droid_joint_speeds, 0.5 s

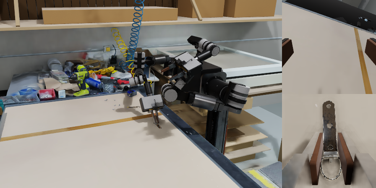R joints 4 115 2 -45 108 59 -21, 422 233 24, -3 60 -80, 100 -2 -5, 15. L joints -16 109 -89 -113 29 148 -5, 462 442 388, 93 1 -36, 12 -95 30, 74. Camera 1035 1612 757, -32 -88 -34, -94 35 0

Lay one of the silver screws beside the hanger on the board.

[0.23, -0.20, 0.03, -0.18, 0.07, 0.19, 0.28, 0.74, 0.00, 0.00, 0.00, 0.00, 0.00, 0.00, 0.00, 0.00]
